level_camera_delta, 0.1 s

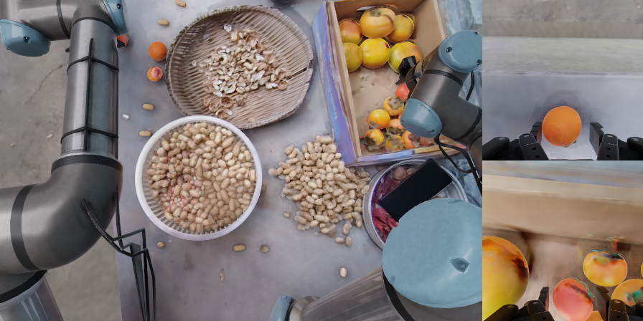R 504 853 307, 19 98 8, 26 3 -96, 56. L -259 850 449, 40 91 5, -13 0 99, 58. Camera 884, 7 99 14, 100 -7 0

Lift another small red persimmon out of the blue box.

R500501501500500500496 L499500500500500500503
